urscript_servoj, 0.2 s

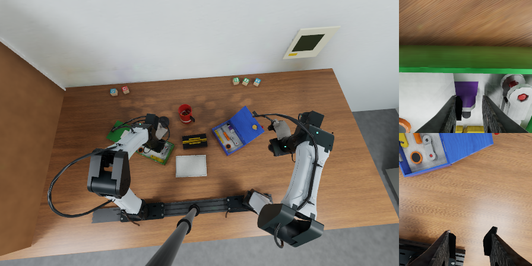R joints -32 77 72 -78 -9 -40, 218 -352 212, 19 5 -98, 15 -99 -2, 38. L joints -12 108 63 -45 0 16, 308 184 22, -2 0 -100, -46 -89 1, 27. Camera 55 -27 896, 34 -2 -94, -8 -100 -1
servoj([-0.5538, 1.3354, 1.2621, -1.3634, -0.1498, -0.7009]) # right
rq_move(161) # right
servoj([-0.2051, 1.8880, 1.0927, -0.7781, -0.0028, 0.2819]) # left
rq_move(190) # left

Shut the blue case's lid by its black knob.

servoj([-0.4701, 1.4188, 1.3480, -1.3358, -0.1249, -0.4160]) # right
servoj([-0.1840, 1.8091, 1.1818, -0.9130, -0.0008, 0.2935]) # left
rq_move(192) # left
